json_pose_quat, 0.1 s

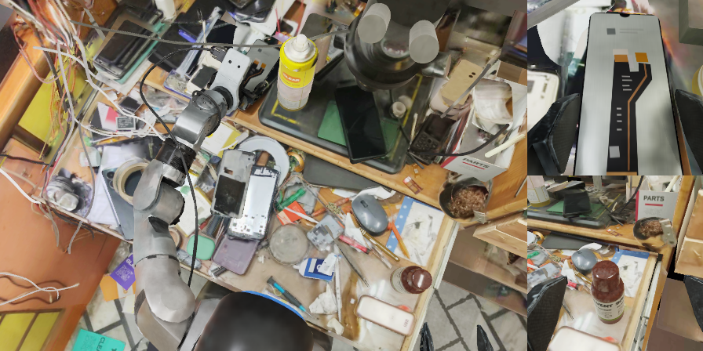R 163 -288 135, 90 35 -26, 35 -93 -5, 82. L 477 231 56, 81 -12 -57, -13 -99 1, 66. Camera 95 25 914, 23 10 -97, 41 -91 0
{"right": {"position": [0.163, -0.288, 0.135], "rotation": [0.127, -0.783, -0.129, -0.595], "gripper": 0.082}, "left": {"position": [0.477, 0.231, 0.056], "rotation": [0.036, 0.885, -0.057, 0.461], "gripper": 0.066}}

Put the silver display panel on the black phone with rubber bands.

{"left": {"position": [0.476, 0.232, 0.048], "rotation": [0.034, 0.886, -0.060, 0.459], "gripper": 0.048}}
